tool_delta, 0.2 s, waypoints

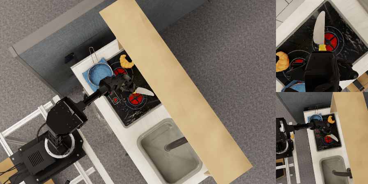R -35 1601 284, 19 98 -2, -14 1 -99, 25. Camera 1662, 0 99 17, 100 0 0

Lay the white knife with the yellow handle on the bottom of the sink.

R514531503500500497475
